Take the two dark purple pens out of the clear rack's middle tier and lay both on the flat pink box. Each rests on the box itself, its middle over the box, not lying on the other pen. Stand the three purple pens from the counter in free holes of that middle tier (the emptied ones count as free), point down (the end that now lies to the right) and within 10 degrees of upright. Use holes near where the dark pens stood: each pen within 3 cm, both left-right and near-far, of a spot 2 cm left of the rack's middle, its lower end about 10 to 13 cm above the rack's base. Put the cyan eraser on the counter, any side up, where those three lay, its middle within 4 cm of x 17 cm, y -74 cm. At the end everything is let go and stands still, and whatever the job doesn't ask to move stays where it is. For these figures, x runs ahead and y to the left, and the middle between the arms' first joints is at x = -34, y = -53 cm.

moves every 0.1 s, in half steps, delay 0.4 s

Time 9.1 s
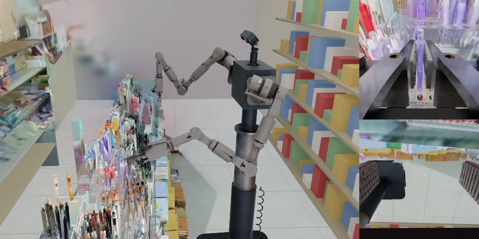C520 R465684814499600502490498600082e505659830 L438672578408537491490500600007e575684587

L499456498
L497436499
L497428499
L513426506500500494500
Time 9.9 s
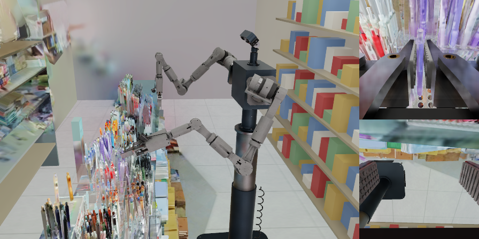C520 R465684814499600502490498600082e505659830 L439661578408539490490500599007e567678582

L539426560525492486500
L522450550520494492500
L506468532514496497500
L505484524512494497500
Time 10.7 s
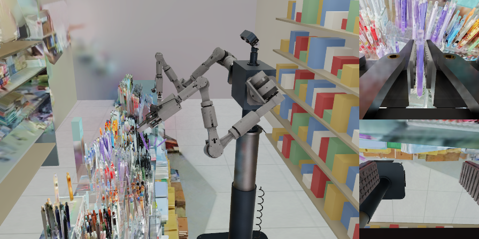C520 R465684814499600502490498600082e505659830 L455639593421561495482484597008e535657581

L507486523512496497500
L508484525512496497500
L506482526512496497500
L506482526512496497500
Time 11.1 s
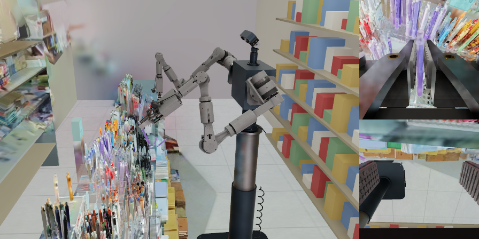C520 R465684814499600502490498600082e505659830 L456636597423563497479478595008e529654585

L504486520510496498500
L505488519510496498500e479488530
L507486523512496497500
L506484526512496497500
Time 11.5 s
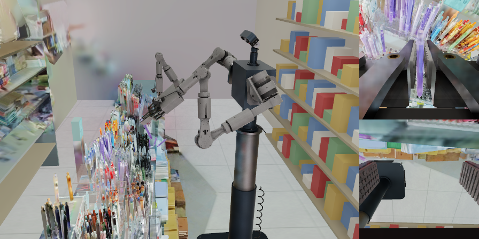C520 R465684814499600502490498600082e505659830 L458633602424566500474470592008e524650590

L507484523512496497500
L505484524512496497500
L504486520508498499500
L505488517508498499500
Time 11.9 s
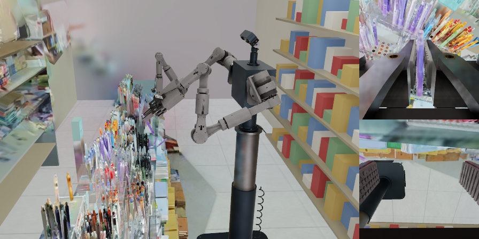C520 R465684814499600502490498600082e505659830 L460631606426567503471463588008e520647595

L505490517507496497500
L505490517507496497500
L504490516508498499500
L503490514506498500500
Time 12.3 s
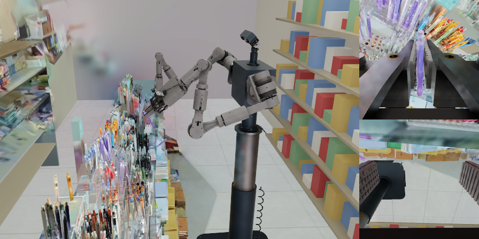C520 R465684814499600502490498600082e505659830 L461628610427568506467458584008e516643600

L503492512506498500500
L502492510
L502494510504498499500
L502494510506498498500
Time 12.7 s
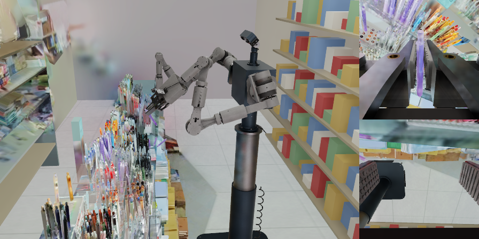C520 R465684814499600502490498600082e505659830 L462626613428569508465454581008e514641604

L501494508
L500496506504500500500
L504490516508496499500
L508484525514494497500
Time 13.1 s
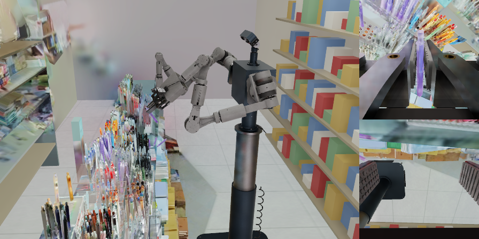C520 R465684814499600502490498600082e505659830 L463625615429570510463451579008e513639606

L505488519507498497500
L500496506
hold
hold
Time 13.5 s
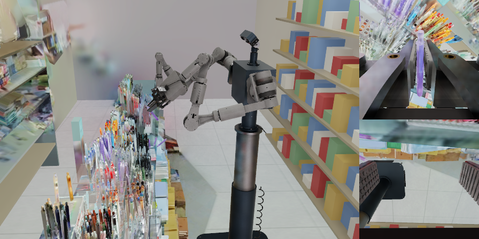C520 R465684814499600502490498600082e505659830 L464624618430570512461448576008e511637609

hold
R506490487500492500460
R512482476500484500460
R517474466500478500461
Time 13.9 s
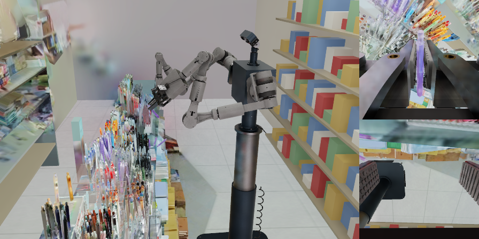C520 R465684814499600502490498600082e504659830 L464623619430571513460447574008e510635611

R519470460500474500481
R518470458500472500500
R518470458500474500506e483474494
R519468456500474500500e481472495
R519468460500472500500
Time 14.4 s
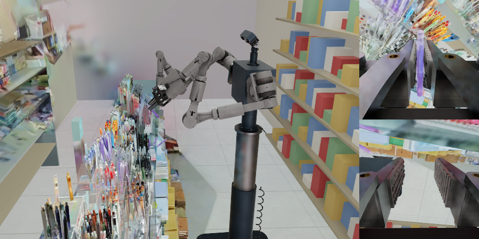C520 R468680809499600502479497598031e502657828 L464623619430570513460447574008e510635611

R515474466500476500500
R512478471500482500500
R506488483500490500500
R502496493e495492510
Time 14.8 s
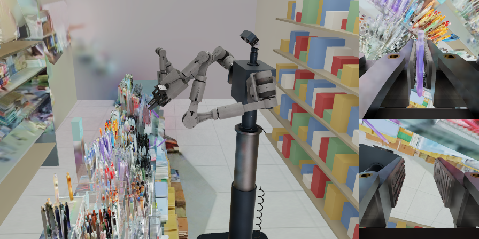C520 R472674800499600502460498591033e499653825 L464623619430570513460447574008e510635611

Re497494514
R500500504
hold
hold
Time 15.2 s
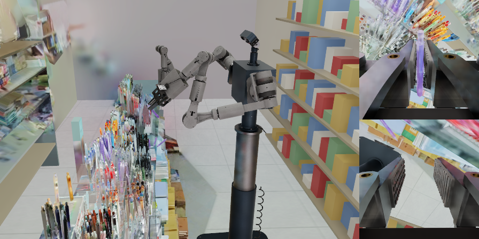C520 R474670795499600502449498586033e497650822 L464623619430570513460447574008e510635611

hold
hold
R496502495500498500500e500498500
R487508477500490500500e499496496
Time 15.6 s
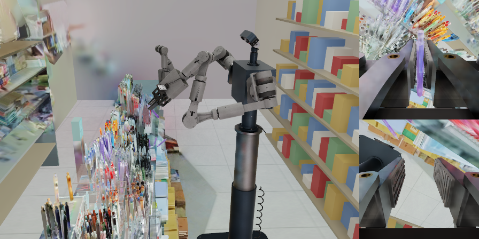C520 R475670795499600502449498586033e497649823 L464623619430570513460447574008e510635611

R479516457500478500500e495492493
R473526437500470500500e494486490
R472538423501464497500e491482488
R476550413503460497500e490478487
R482562410503462497500e490476485
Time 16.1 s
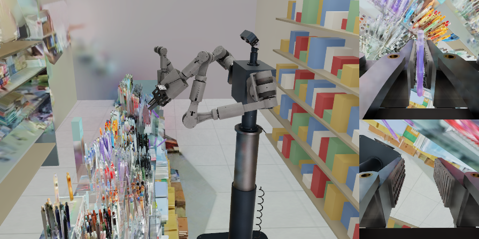C520 R472671791498600501445498583033e496648823 L464623619430570513460447574008e510635611

R488572415502464495500e490476487
R494580425502466495500e490476487
R495584439505472496500e489474489
R496584457505478496500e490474491
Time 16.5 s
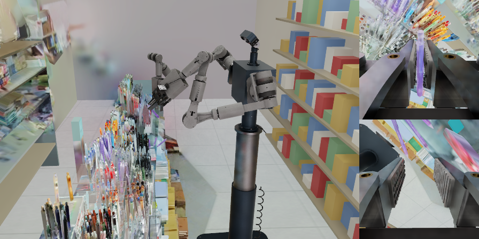C520 R466680775499600502425498566033e494645820 L464623619430570513460447574008e510635611

R493576472504482499500e491478493
R492564484504488499500e493482494
R493548494504492499500e495484493
R496528500e497490497
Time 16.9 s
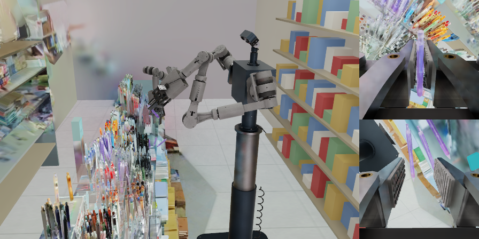C520 R464698759501600503411500546033e492640818 L464623619430570513460447574008e510635611

R498510501e499496498
hold
hold
hold
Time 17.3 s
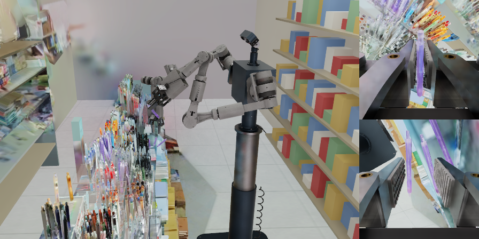C520 R463710756502600505408500538033e491636817 L464623619430570513460447574008e510635611

hold
R505512507499500503500e501502519
R523540525496502506500e504506559
R548560546493506505500e510508591
R553554546496504500500e512506579
R527526524e506502536
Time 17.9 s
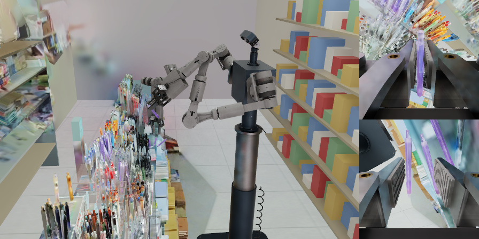C520 R463711755502600505407500538033e491636818 L464623619430570513460447574008e510635611

R506506509
hold
hold
hold
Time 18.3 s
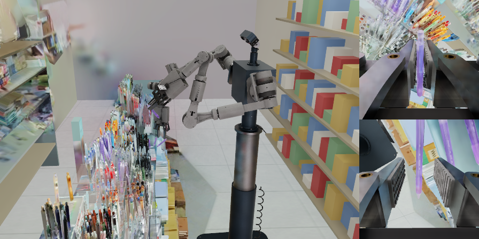C520 R471721762500600502408500540033e493637830 L464623619430570513460447574008e510636611

L499502503502500499500e501504502
L494512513506496498500e504512505
L489528528510492494500e508522510
L486544540513490489500e512532515
L482558552516488485500e518540519
L482572563521484481500e521548522
L483586571522482480500e527554526
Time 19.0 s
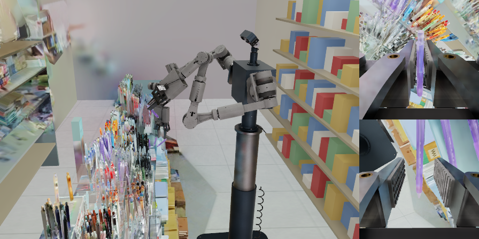C520 R471721763500600501408500540033e493637831 L463624621431571514458444572008e511637612

L488596580524478478500e534560527
L494610588526476475500e538562530
L501618594526476473500e545562532
L511624599525474471500e548562535
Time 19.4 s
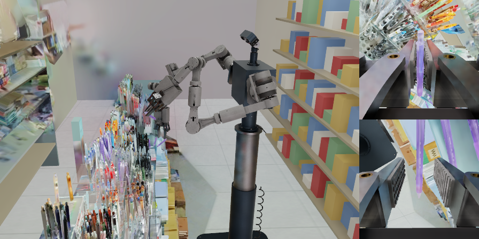C520 R471721763500600501408500540033e493637831 L459637633437576517444441558008e515646616

L519626602525472471500e553560535
L530626602525470471500e556558534
L538624601523470472500e559556535
L545618598521472472500e558550533
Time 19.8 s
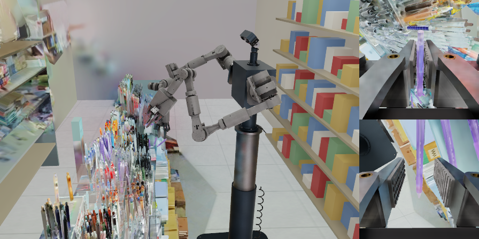C520 R471721763500600501408500540033e493637831 L458659652448583522424444533008e523658622

L549612592519474473500e557544531
L551600585518474476500e555538530
L552586578516476476500e551532527
L549572569513482480500e544524524
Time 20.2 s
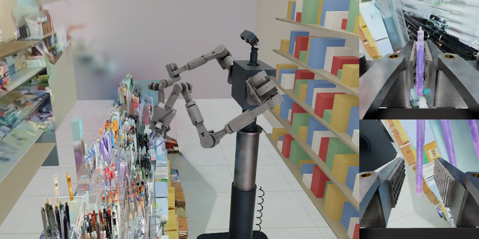C520 R471721763500600501408500540033e493637831 L463684674460587528410457504008e534670629

L539556556509484486500e535518518
L531542540506488489500e527514513
L520524522504494494500e516508507
L507508508e507504502
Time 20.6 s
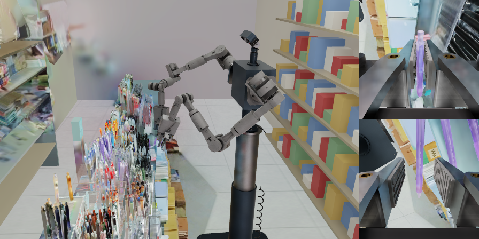C520 R471721763500600501408500540033e493637831 L473704691470589533405475481008e545677635

hold
hold
hold
hold
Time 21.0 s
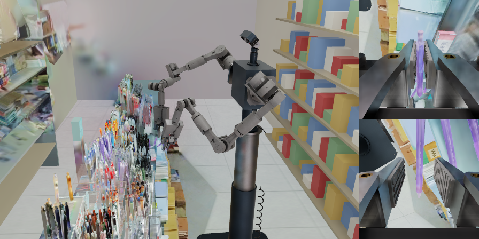C520 R471721763500600501408500540033e493637831 L478711698474590535405483473008e549679638

R501502502500500500494 L493504503
R501504504498500501494 L484510508499500498500
R502506506500502500495 L482512509e471484481
R503508507 L480508510497500499500e466484475
R502508506 L478510504
R502508506 L480510508496502501500
R501506504 L482510509
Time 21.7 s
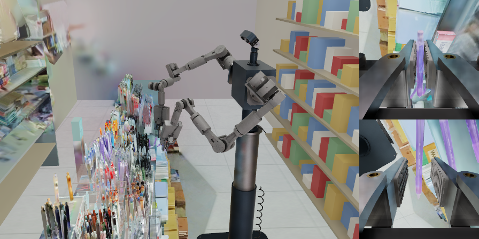C520 R471721762500600501408499540026e493637831 L476713700474590535405483473008e548679638

R502506506 L480510510497500499500e476484492
R502506506 L480510510e473482491
R502508506 L478508504
R502508506 L480510508497500499500
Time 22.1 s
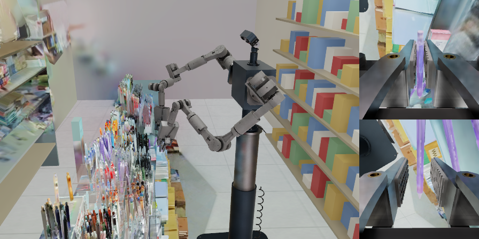C520 R472722763500600501409500541025e493638832 L472715701474591533405483473008e543676635

R502508506 L480510510
R502508506 L480508510
R502508506 L482510509497500499500e480482497
R501512504 L485514506e481484495
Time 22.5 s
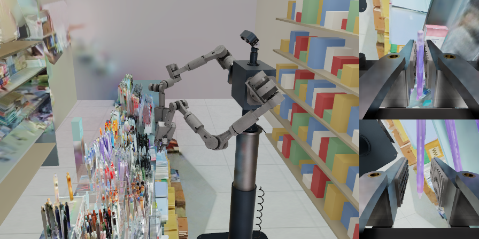C520 R472724764500600501409500541025e494639833 L468717703475591532405483473008e539673635

R501516502 L486518503
R501518502 L492520501
R501518502 L496520500
R503516501 L497518499
